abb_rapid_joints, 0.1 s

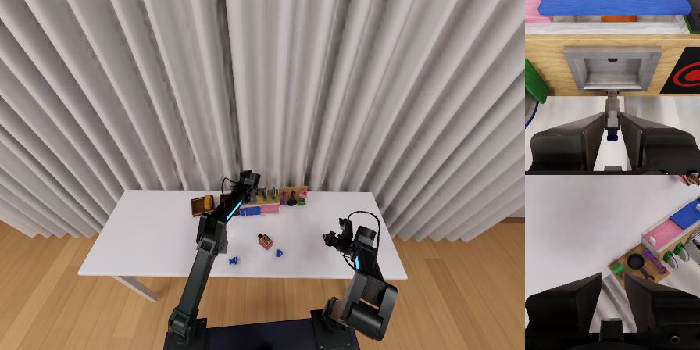R joints -34 76 34 -19 -38 -1, 294 -307 153, 65 32 -68, 16 83 54, 23. L joints -26 148 129 -33 -18 -21, 603 26 127, 66 2 -75, -3 100 0, 14. Camera -112 -5 1016, 68 -4 -73, -6 -100 0
T_ROB_R: MoveAbsJ [-33.5,75.9,33.9,-18.9,-37.8,-1.1], vmax, fine, tool0;
T_ROB_R: g_MoveTo 23.3;
T_ROB_L: MoveAbsJ [-25.8,148.5,129.5,-32.5,-18.1,-20.7], vmax, fine, tool0;
T_ROB_L: g_MoveTo 14.4;

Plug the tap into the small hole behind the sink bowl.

T_ROB_R: g_MoveTo 23.7;
T_ROB_L: MoveAbsJ [-25.7,148.7,129.0,-31.6,-18.0,-20.2], vmax, fine, tool0;
T_ROB_L: g_MoveTo 0.0;
